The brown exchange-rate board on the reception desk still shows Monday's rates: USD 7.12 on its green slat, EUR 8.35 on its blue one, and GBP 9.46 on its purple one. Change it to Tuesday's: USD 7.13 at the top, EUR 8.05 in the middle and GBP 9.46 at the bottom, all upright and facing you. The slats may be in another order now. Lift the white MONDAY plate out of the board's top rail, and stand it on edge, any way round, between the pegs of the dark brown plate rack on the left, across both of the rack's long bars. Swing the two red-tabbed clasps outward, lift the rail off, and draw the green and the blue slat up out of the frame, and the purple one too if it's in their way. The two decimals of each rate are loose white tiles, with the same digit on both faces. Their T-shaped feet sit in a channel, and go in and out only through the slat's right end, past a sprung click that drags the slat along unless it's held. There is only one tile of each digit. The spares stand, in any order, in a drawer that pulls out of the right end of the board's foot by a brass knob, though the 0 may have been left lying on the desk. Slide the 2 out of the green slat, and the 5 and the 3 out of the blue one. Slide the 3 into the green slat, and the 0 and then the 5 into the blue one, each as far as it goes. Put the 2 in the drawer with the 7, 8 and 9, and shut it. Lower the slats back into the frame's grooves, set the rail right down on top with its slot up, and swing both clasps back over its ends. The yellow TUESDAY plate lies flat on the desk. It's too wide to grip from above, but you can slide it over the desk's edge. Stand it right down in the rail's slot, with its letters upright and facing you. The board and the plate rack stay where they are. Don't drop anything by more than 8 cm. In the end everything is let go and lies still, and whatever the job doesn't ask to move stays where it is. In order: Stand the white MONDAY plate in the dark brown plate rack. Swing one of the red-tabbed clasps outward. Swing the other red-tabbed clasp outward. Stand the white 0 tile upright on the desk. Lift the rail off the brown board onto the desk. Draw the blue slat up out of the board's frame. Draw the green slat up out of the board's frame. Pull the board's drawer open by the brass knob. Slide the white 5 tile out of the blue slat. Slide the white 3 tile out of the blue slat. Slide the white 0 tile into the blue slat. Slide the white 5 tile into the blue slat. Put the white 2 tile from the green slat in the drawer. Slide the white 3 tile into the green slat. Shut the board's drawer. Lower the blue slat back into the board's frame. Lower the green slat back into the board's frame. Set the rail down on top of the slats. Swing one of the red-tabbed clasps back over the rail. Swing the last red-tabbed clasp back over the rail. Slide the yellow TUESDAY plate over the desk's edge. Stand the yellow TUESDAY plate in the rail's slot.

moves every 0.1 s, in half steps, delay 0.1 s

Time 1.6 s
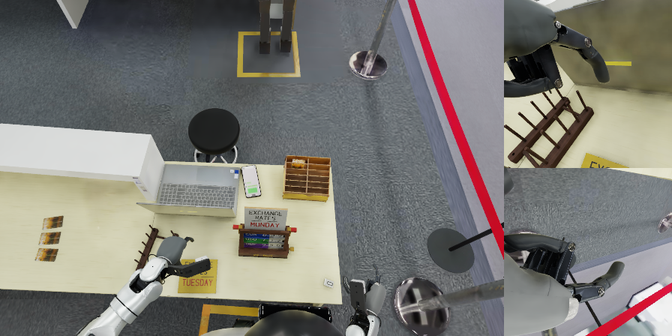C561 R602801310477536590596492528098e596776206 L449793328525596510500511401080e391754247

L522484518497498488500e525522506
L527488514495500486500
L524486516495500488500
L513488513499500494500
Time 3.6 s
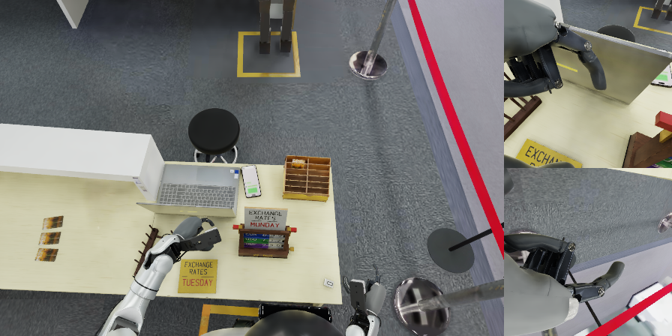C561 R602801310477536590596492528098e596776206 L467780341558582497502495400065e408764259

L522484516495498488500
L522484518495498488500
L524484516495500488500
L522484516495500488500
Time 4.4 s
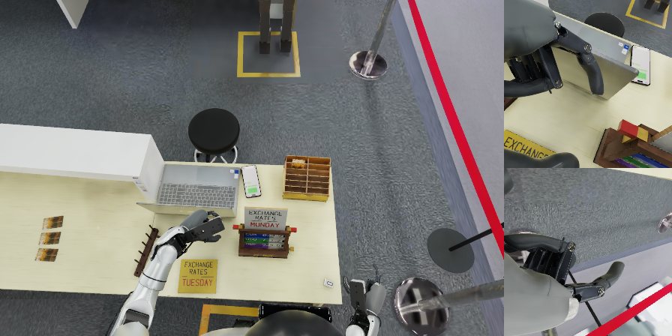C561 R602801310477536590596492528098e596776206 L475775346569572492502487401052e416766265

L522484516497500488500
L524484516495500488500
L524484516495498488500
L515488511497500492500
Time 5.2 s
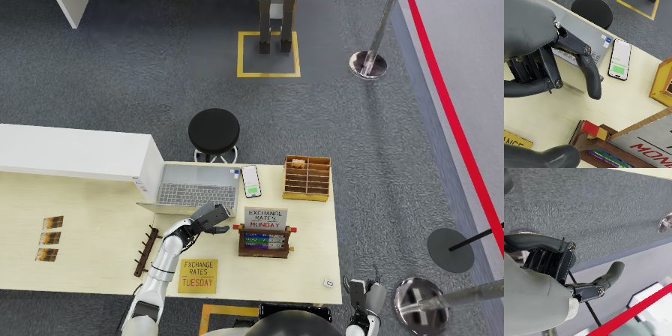C561 R602801310477536590596492528098e596776206 L483771351579560488500481402044e424766270

L519486514495498490500
L517486512497500490500
L517488512497500492500
L515488511497500492493
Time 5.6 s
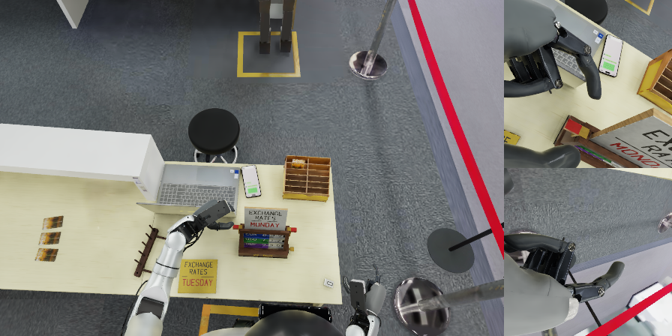C561 R602801310477536590596492528098e596776206 L486768354583554486499478403044e427765273

L513488511497498492493
L511490509497498492500
L511492509497500494500
L511492509497500494500
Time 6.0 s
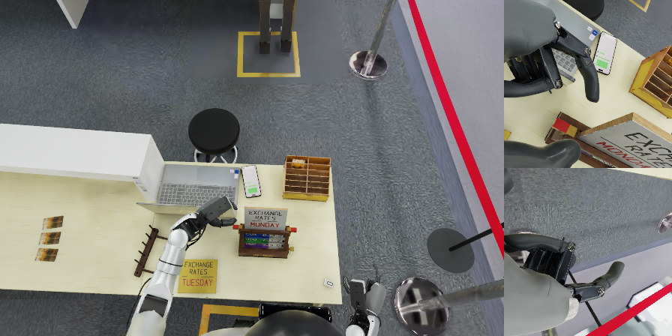C561 R602801310477536590596492528098e596776206 L489767355586550486498476403037e430765274

L509492507
L509494505500500496500
L507494505499500494500
L507494505
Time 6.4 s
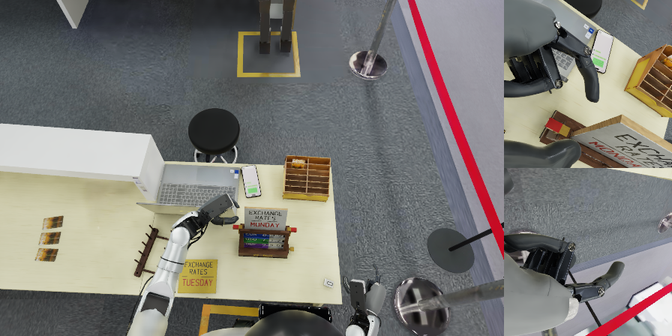C561 R602801310477536590596492528098e596776206 L491766356587547485497475403037e431765276

L507494505498498496500
L507494505
L507494505498500496500
L507494505
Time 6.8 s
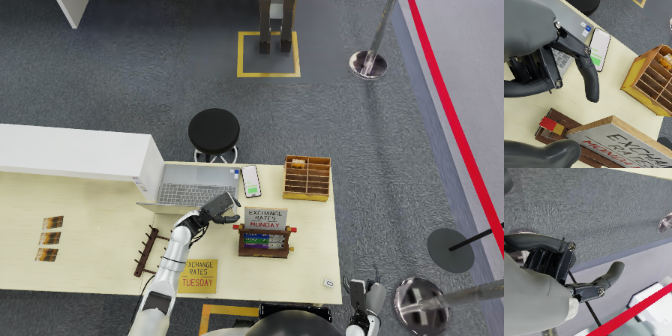C561 R602801310477536590596492528098e596776206 L492765357588544485497474404037e433764276

L507494505500500496500
L507496505
L505496506498500496500
L507494505
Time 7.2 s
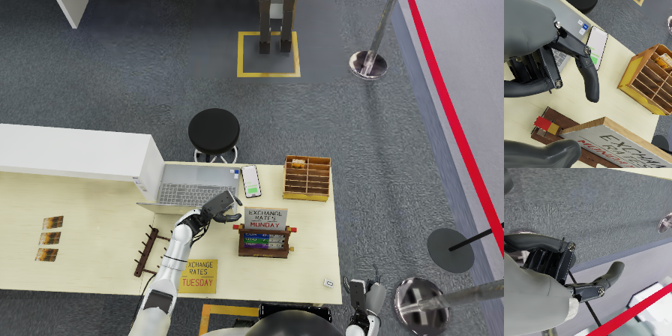C561 R602801310477536590596492528098e596776206 L493764358589542484496473404037e434764277

L504494504500498496500
L502496502
hold
hold
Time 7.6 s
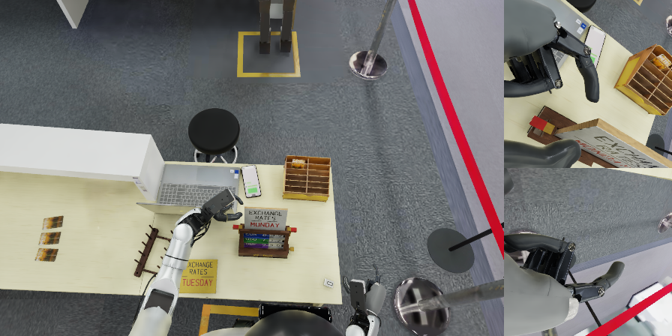C561 R602801310477536590596492528098e596776206 L494763359590541485496472404037e435764278

hold
L512506497
L522512496498502500500
L522512494
L520510496
L524510496
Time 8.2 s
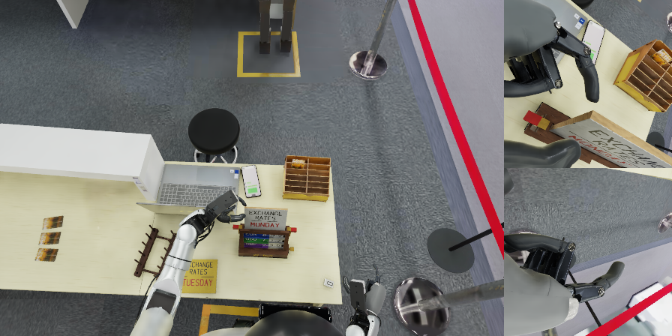C561 R602801310477536590596492528098e596776206 L497765358590540484496472404036e436764277

L520508496
L518508496
L518510496
L520510496
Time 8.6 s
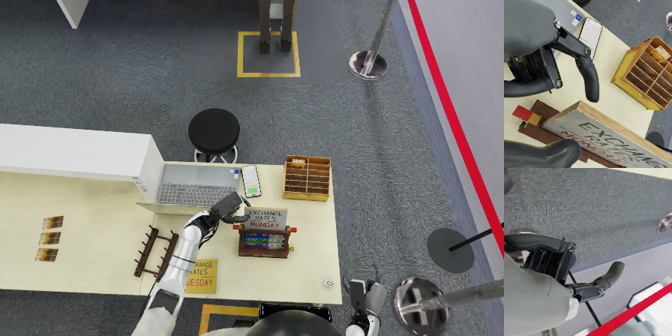C561 R602801310477536590596492528098e596776206 L500766358590540484496472404036e438764277

L512506497
L506502497500500500488
L504502500500500500488
L504500500500500500486
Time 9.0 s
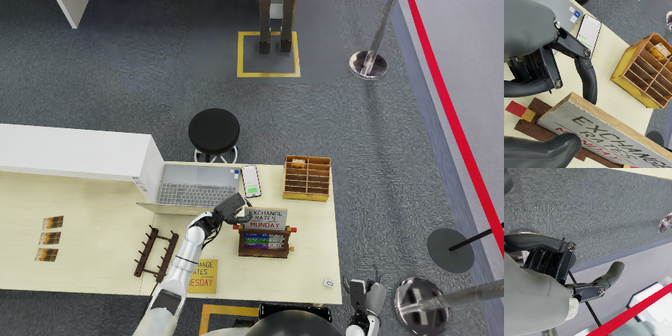C561 R602801310477536590596492528098e596776206 L502767357590540484496472404026e440764277

L502500500500500500490
L502500500500500500490e490498503
L502500500500500500494e488498503
L496490504500500502496
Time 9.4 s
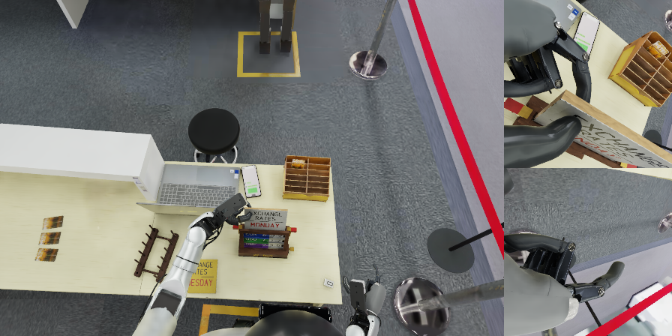C561 R602801310477536590596492528098e596776206 L503767357590539484495472404007e439764277

L501480506
L503464510
L503452514
L503466508
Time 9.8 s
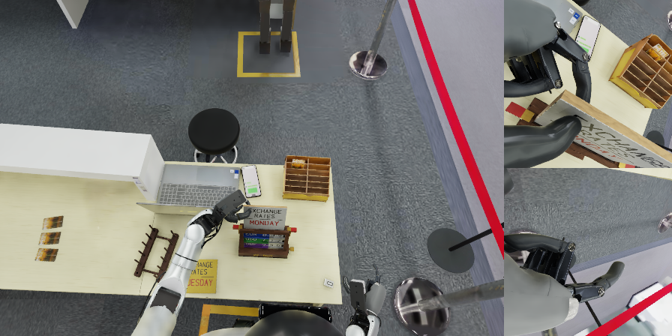C561 R602801310477536590596492528098e596776206 L503764359590541484496471405006e439763279

L504484502
L504496498
L504498498
L504496498
L504498498
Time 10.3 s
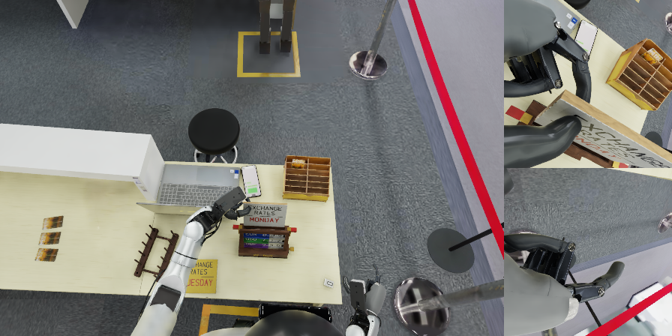C561 R602801310477536590596492528098e596776206 L503761359590541484496471404006e439762280

hold
hold
hold
hold
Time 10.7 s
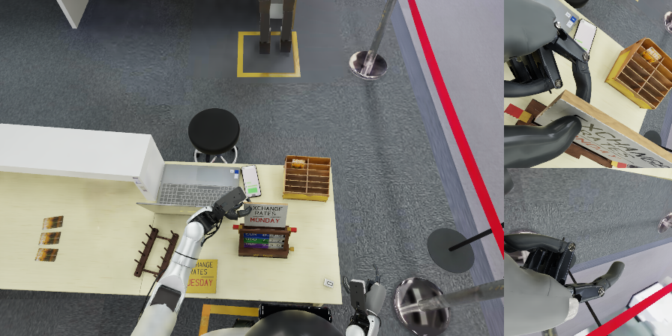C561 R602801310477536590596492528098e596776206 L503760359590540484495471404006e439762280

L490494497504500502497
L479488494
L475488490504500502497
L473492490504500504497
L473492488504500504497
